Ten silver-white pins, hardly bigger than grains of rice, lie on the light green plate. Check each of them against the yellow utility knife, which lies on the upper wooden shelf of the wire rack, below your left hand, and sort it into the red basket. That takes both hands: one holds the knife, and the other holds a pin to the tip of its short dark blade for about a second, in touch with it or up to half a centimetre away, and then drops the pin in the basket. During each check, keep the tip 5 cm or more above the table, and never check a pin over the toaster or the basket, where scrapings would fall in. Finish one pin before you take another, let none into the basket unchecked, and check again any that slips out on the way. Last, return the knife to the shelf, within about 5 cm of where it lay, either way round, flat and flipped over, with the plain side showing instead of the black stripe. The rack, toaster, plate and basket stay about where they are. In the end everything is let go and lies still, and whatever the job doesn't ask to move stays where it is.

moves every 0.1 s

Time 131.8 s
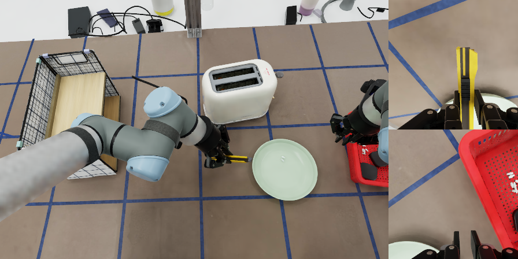C565 R594678322500600500585500447017 L516680311548587485530500595020

R389540479500507500500
R385540470500507500500
R393537465500507500500
R416530468500506500500
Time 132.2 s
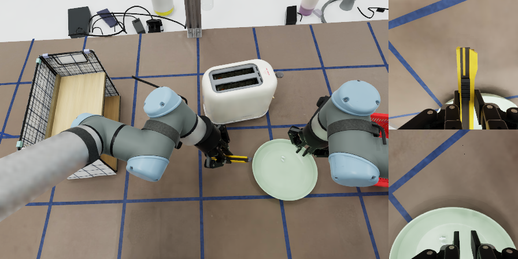C565 R568687317500600500581501442017 L516680311548587485530500595020

R444520476500504500500
R468512484
R483507491
R492504495
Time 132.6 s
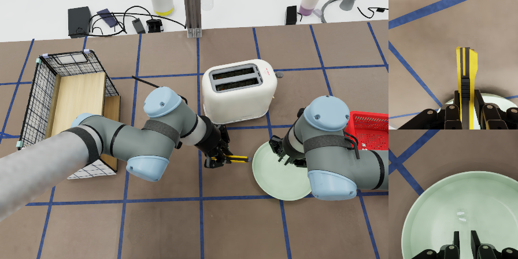C565 R558690312500600501580501440017 L516680311548587485530500595020

R496502497
R498502498
R499501498
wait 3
R503505502
R505510505
